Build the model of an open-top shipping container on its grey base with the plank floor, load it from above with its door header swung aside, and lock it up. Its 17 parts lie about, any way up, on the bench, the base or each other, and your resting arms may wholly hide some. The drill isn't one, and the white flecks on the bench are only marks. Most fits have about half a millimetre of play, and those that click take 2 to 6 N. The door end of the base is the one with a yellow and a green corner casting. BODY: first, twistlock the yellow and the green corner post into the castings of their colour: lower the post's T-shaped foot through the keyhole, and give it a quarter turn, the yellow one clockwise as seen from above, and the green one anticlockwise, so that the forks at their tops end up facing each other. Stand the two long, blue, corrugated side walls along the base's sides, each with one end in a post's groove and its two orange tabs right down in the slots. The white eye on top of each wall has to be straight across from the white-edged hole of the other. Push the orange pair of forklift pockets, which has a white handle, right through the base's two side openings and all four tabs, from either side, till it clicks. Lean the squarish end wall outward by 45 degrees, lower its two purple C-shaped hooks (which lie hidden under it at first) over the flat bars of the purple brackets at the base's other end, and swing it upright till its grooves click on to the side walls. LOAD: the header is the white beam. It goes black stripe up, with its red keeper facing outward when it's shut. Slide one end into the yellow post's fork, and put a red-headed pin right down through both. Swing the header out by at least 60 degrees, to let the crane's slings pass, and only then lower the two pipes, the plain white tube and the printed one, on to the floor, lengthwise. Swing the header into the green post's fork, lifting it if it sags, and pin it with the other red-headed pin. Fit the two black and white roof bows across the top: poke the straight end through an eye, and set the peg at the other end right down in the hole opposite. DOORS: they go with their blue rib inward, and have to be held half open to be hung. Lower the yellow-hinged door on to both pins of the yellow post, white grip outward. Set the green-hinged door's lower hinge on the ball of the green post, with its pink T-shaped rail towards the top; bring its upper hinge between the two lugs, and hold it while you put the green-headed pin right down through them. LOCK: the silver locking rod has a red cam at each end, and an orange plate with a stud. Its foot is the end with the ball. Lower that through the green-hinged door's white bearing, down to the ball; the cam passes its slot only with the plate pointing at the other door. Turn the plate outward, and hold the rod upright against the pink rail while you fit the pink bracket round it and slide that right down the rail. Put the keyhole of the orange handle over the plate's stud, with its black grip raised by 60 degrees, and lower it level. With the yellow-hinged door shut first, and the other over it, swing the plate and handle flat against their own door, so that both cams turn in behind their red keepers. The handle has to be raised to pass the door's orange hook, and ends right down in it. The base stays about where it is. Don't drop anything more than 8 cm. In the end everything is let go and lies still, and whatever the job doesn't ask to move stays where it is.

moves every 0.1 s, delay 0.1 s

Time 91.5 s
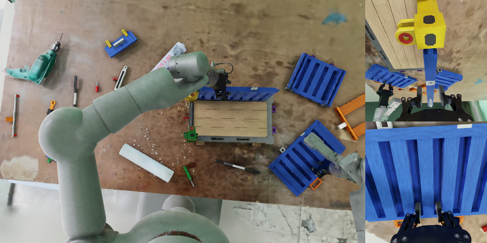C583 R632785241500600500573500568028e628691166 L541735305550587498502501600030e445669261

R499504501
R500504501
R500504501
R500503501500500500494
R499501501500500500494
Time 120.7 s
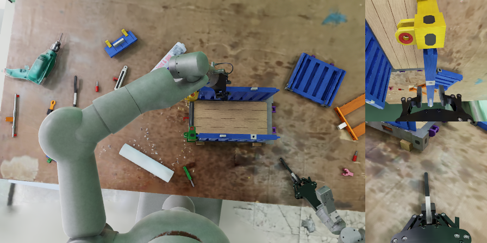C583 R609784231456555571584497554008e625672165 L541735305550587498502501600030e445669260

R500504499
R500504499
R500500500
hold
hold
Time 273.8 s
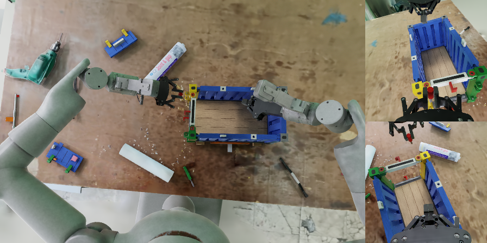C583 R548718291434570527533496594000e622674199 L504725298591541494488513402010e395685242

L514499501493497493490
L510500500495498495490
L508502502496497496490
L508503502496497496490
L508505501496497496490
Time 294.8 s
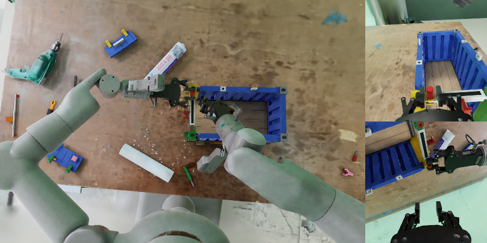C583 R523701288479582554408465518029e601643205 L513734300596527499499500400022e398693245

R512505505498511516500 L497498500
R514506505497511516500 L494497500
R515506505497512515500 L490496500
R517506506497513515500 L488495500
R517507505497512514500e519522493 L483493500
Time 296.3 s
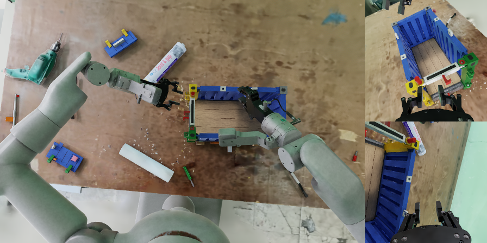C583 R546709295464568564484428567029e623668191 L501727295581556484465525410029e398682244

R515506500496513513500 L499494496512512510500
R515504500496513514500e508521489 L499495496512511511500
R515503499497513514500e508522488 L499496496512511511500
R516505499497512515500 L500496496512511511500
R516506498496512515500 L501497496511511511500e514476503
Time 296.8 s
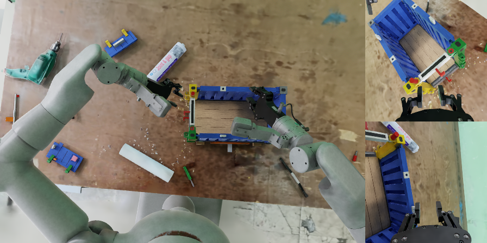C583 R553711295462563568518432572029e626676185 L500726293565574484443533425029e404674247

R518504499497512515500 L502498496511512511500e516474503
R518503498498512515500 L501499497511512512500
R521504498497512515500 L501500497511511512500
R522504498497511515500 L503500497511511511500
R525504498498512515500 L504501496511512511500e520474499
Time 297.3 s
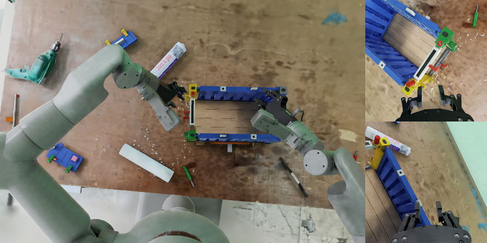C583 R562712295460556573549445568029e628684177 L501727292545588488423532445029e412664249

R527505497498512515500 L504501497511512512500e523471498
R528508495498512515500 L504500498511512512500
R530508495499513515500 L505501497511512512500
R532510493499513515500 L506502497511512512500
R533510492499512515500 L507501497510512511500e528473493
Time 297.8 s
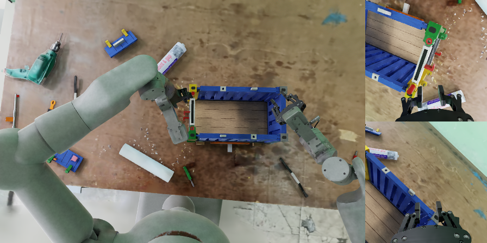C583 R576714293463547580575463556029e628691165 L503728291524597499408523468029e423654248

R535511491499513514500 L507501497510512511500e530471490
R537512490500513514500 L506500499512512512500
R523509492500508509500 L505500499507508507500
R524509492500508508500e494503481 L507499499506507506500
R529509490501510510500e492503477 L509498501509508507500e524481488
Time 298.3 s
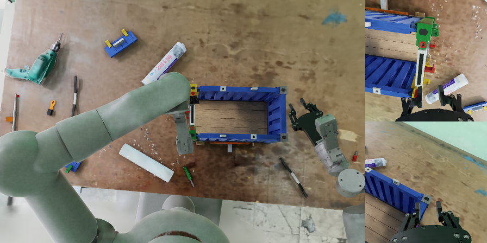C583 R590718290468539586589480541029e625698153 L506729291509599511402511486029e434645246

R527512490500509508500 L509498498508507506500e523480486
R526511489501509508500 L506497500508507506500
R527509489502509509500 L508497501509507506500
R527510488501509508500 L510496500508507506500
R517506493501506504500 L507497499505505503500
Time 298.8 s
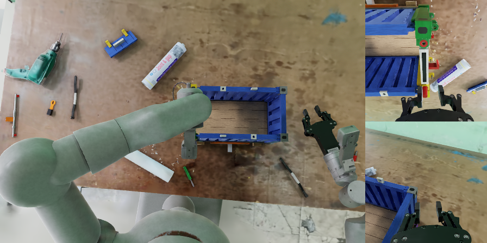C583 R603722285477533592596493527029e621700144 L510728292501597525400501500029e442640242

R513504494501504503500 L503498499
R512504493502504504500e496496490 L501498499e504496496
R514505493502505504500e495494490 L501498499e504496496
R512506493500504503500
R509504495500503502500
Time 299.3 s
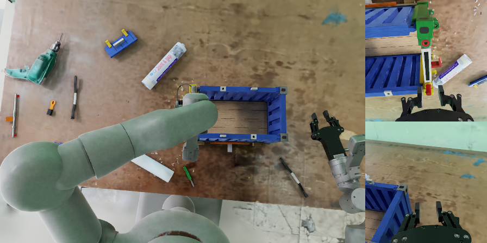C583 R609724283482529594598499520029e619700140 L511728291501596527400500502029e445638241

R508501496501503502500
R507502496501502502500
R507503496501502502500
R507503496
R506503497500502501500e499492497
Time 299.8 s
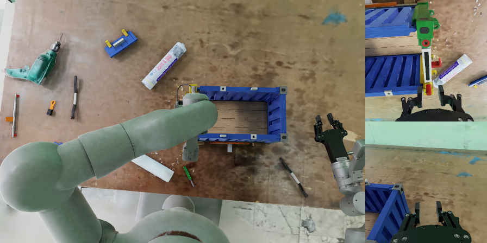C583 R612724281484527595599501516029e618700138 L511728291501596527400500502029e445638241

R504502498e500492498
R500503498
hold
hold
hold
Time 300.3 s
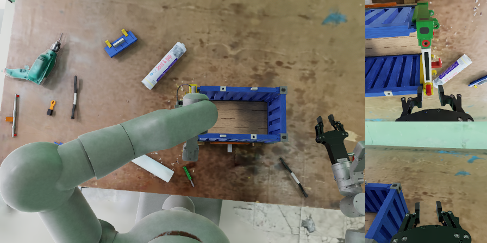C583 R613725281485527595599502515029e618698137 L511728292501596527400500502029e445639241

hold
L501511503
L503521505499499500500
L501518503
L500515504
L500515505
L500514503e497511510
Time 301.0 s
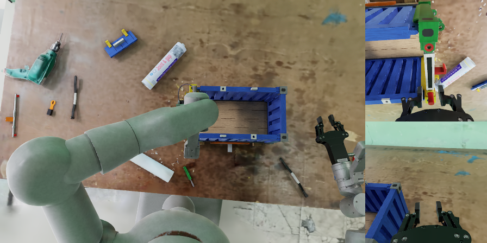C583 R613725281485527595599502515029e618698137 L512736293501597526400500501029e447641244

L500511503e496511510
L501510502
L500509502
L500508502
L500507502
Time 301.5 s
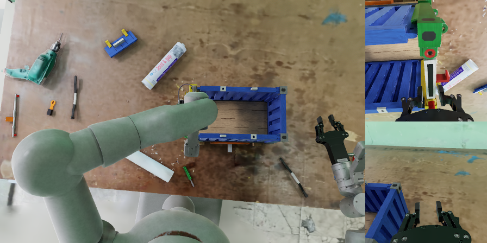C583 R613725281485527595599502515029e618698137 L512740294501597526400500501029e447645247

L500507502
L500506503e496508507
L499504502e495508506
L501503500
L500501500500500500488
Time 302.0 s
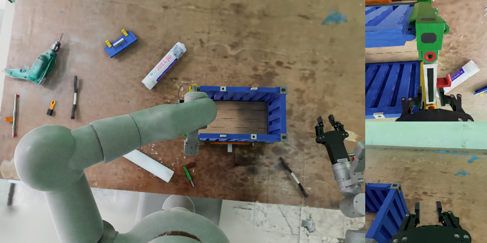C583 R613725281485527595599502515029e618698137 L512742295500597526400500501029e446647249

L500500500500500500488
L500500500500500500491
hold
hold
hold
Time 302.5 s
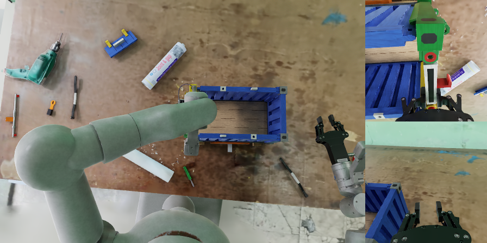C583 R613725281485527595599502515029e618698137 L512742295500597526400500501017e446647249

hold
L500501501500500500482
L500502501500500500482
L500501500500500500485
L500501500500500500485
L500501500500500500485
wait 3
L499501500500507501490
L498501501501514501490
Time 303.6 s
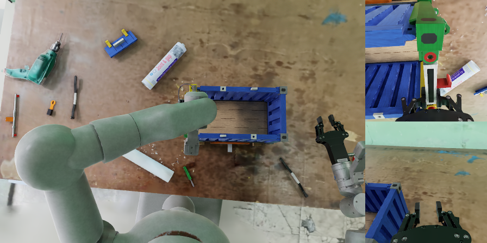C583 R613725281485527595599502515029e618698137 L512742295501597526400500505016e445647249

L496501500500517501490
L496501500500517500490
L497501500499516500490
L497501500499515500490
L497501500500516500490
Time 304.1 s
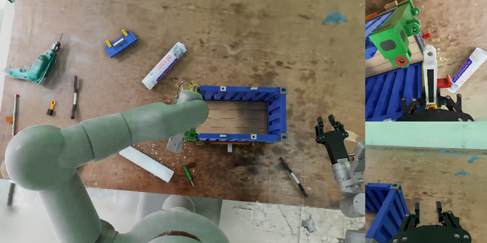C583 R613725281485527595599502515029e618698137 L511742296508596525406498535015e440648249

L497501500500516499490e485509504
L498501500499516499490e485510505
L498501500499516500490
L498501501499516500490
L498501501499516500490
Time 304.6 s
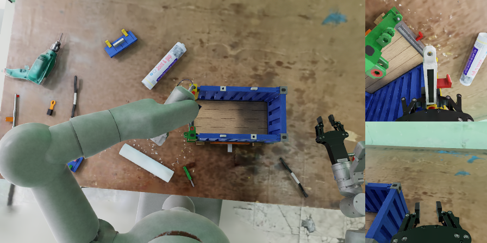C583 R613725281485527595599502515029e618698137 L509742296515596522421498562016e433653251

L498501501499515499490
L498501501499515499490
L498501501499516500490
L499501501499516500490e494509503
L499501501499515499490e495507502
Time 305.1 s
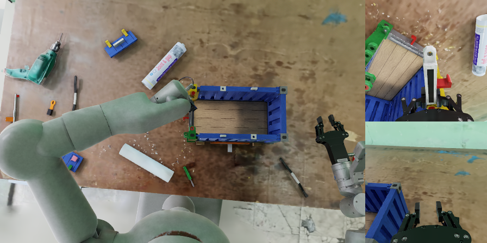C583 R613725281485527595599502515029e618698137 L508742298521596516446498584016e428660254

L498501501499515500490
L499501501499516500490
L500501501499516499490e500501501
L500501501499515499490e505488496
L499501502500516501490
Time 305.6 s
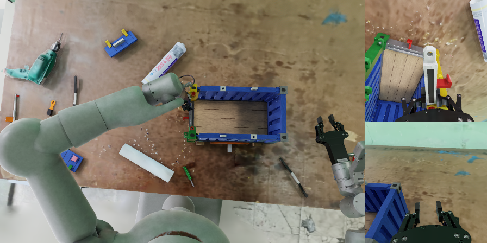C583 R613725281485527595599502515029e618698137 L508742299525596509469499595016e426662255

L499501501500509501490
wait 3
L499500499
hold
L499500499500500500515
L499500500500500500515e504492497
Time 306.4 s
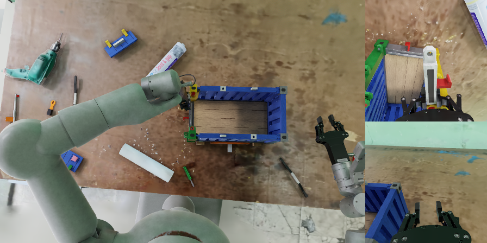C583 R613725281485527595599502515029e618698137 L508743299526596507477499597021e428659254

L499499500500500500513e504492497
L499497501
hold
hold
hold
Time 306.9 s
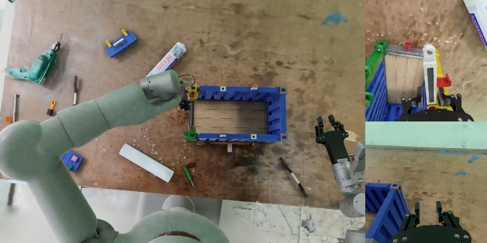C583 R613725281485527595599502515029e618698137 L507742299525596507477499597029e428658253

hold
hold
L500497500
L499495500
L497488499
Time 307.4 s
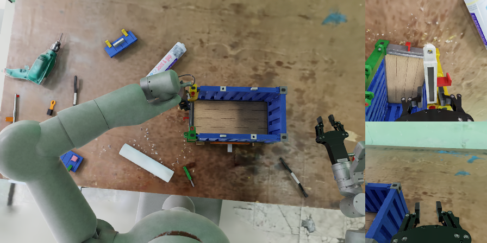C583 R613725281485527595599502515029e618698137 L507741298526596507477499597029e428656252

L494482500e504479488
L493476500e504474484
L491473501
L488477508500493496526
L482482516500486492526
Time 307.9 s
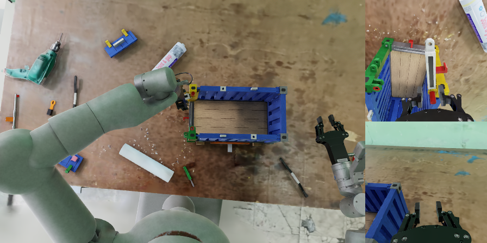C583 R613725281485527595599502515029e618698137 L504731298527596507474500597037e426650247

L478486517500483491517e474499489
L478487514499483491500e476498487
L475490514499483492500
L474492513498483492500
L474496509497483492500
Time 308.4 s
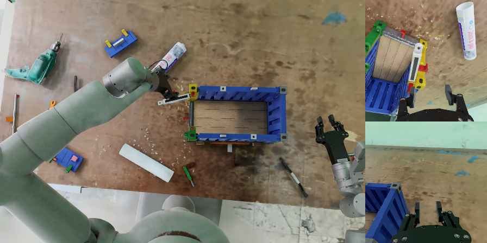C583 R613725281485527595599502515029e618698137 L493725306539591515447508584054e414651241

L474498508496483492500
L475502506496483493500
L477504505496483493500
L479508502495483493500
L480510501494483494500
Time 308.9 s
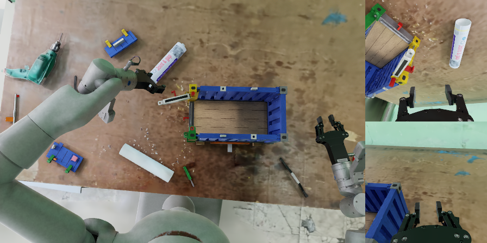C583 R613725281485527595599502515029e618698137 L481727308545587521426523563054e403655236

L482513499493483495500e481517494
L484515498493483495500e480521495
L487519494491484495500
L487520493491484496500
L486522492491484497500e487515495
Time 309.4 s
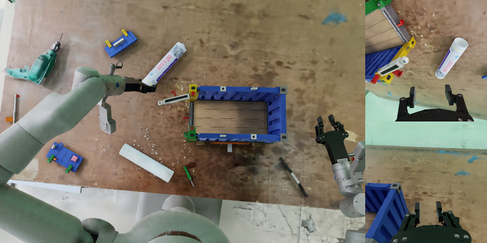C583 R613725281485527595599502515029e618698137 L474735306546586523413537534054e396661232

L487521491491484497500e486519495
L489522489490484497500
L489523487490484498500
L488524485489485499500e489517495
L489523483489485499500e488521495
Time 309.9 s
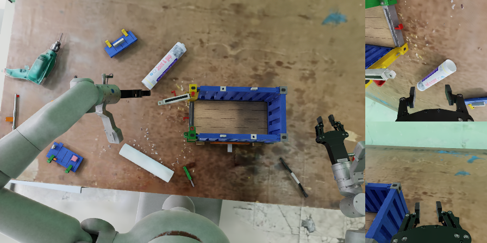C583 R613725281485527595599502515029e618698137 L467745301542588521410543501054e391667230

L491523481488485499500
L491523479488485499500
L490523478488485500500e490518493
L490523475487486500500e489521492
L493520473487486499500
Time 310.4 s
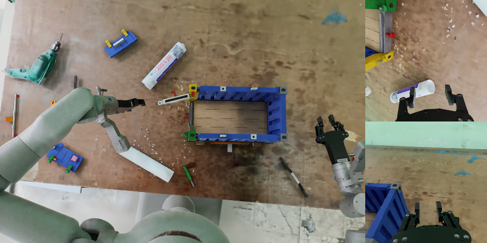C583 R613725281485527595599502515029e618698137 L463756290539591513415541467054e386675227

L493519473487486500500
L493518471486487500500
L493518469486487500500e492517490
L494516467486487500500e491518488
L497514466485487499500
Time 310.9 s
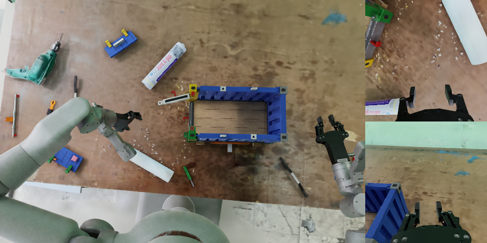C583 R613725281485527595599502515029e618698137 L460765276537593500427530439054e382681222

L497512466485488500500
L497511464485488500500
L499508466486489500500
L499506471488491500500
L500504476491493500500
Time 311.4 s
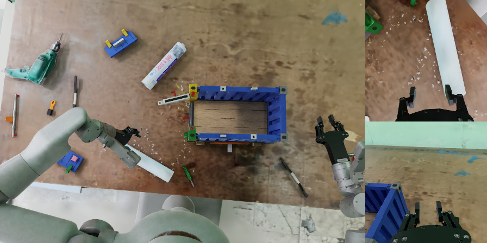C583 R613725281485527595599502515029e618698137 L459769259539591485441513420054e380685217

L500503486495496500500
L500501488495497500500
L500501488495496500500
L500501488495496500500e497508493
L500501489495497500500
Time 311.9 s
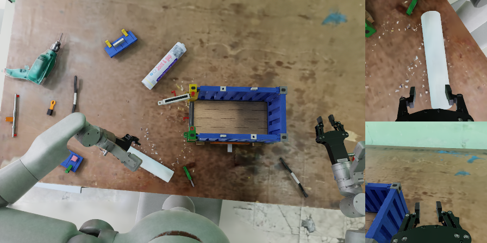C583 R613725281485527595599502515029e618698137 L459770253540589480447505415054e378687215

L501501491496498499500
L500501492497498500500
L500500492497498500500
L500500491497498500500
L500501494497498500500
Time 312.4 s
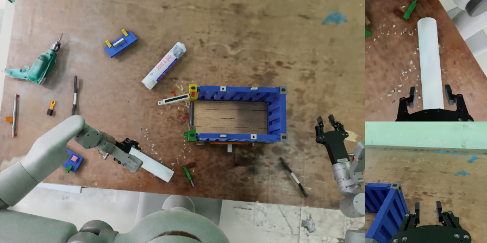C583 R613725281485527595599502515029e618698137 L460770249542588477450501413054e378689213

L500501496
hold
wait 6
L505510498500500499500
L510519496499501498500
L507515495
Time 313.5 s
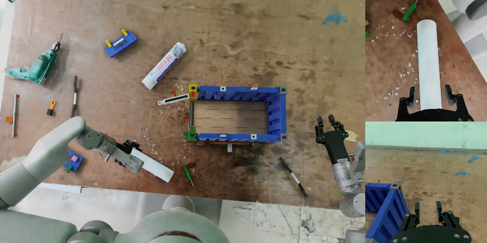C583 R613725281485527595599502515029e618698137 L462773248543587476451500413054e378689214

L506512496
L507513497
L506512496
L504510497
L504509498
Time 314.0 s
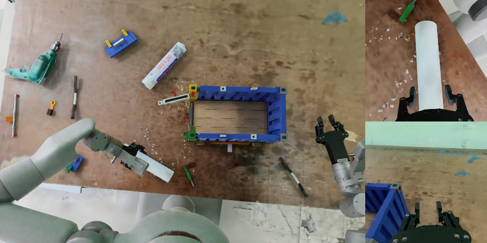C583 R613725281485527595599502515029e618698137 L465779246543586475450499413054e380689219

L504508498e501505502
L503507498e500506501
L503506498
L503504500
L503503501
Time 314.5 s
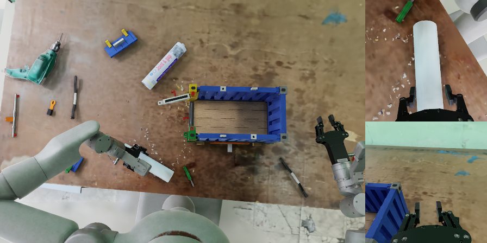C583 R613725281485527595599502515029e618698137 L466782245543586474450499413054e380690220

L502503501
L502503500
L501502500
L501501500501500500494
L501501501501500500494
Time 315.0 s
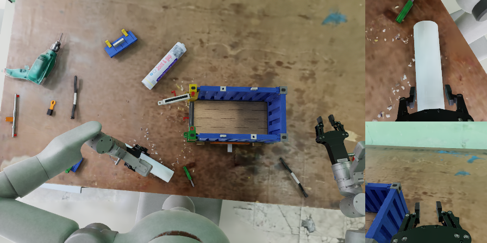C583 R613725281485527595599502515029e618698137 L467783245543587475451500413051e381690221

L501500500501500500495
hold
hold
hold
L500500501500500500460
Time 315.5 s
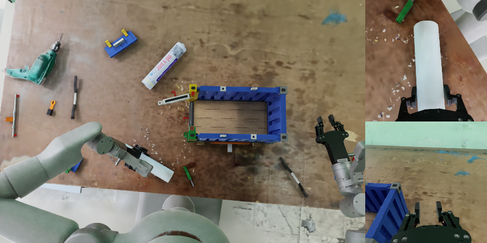C583 R613725281485527595599502515029e618698137 L467783244543587475451500413048e381690221

L500500501500500500460
L500500501500500500460
L500500500500500500460
L500500500500500500460
hold
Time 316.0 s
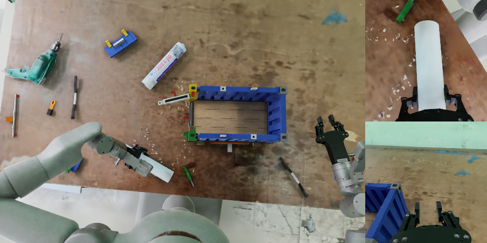C583 R613725281485527595599502515029e618698137 L467783245543587475451500413044e380690220

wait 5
L500496500
L500492500
L500480500
L500471501
L501467502
L501466502
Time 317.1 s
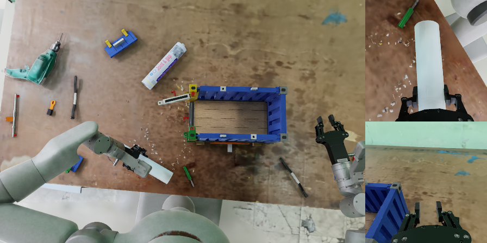C583 R613725281485527595599502515029e618698137 L466774244543587475451499413044e379689217

L501479502
L501493503
hold
hold
L513483506499499497490
L526467513498498494490
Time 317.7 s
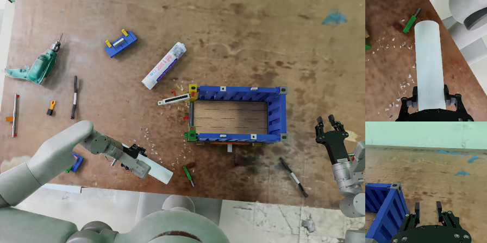C583 R613725281485527595599502515029e618698137 L469766245545585474452499413044e379688217

L531459517499498494490
L531458516499498494490
L531457514498499495490
L530458513497499496490
L531458512497500497490
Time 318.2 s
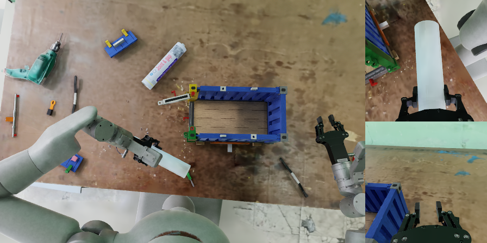C583 R613725281485527595599502515029e618698137 L485745252555579472455499411044e385682227

L532458512497499498490
L535461514496499500490
L536464516495498501490e532473530
L535474517495497502490e533474527
L531483519496496503490
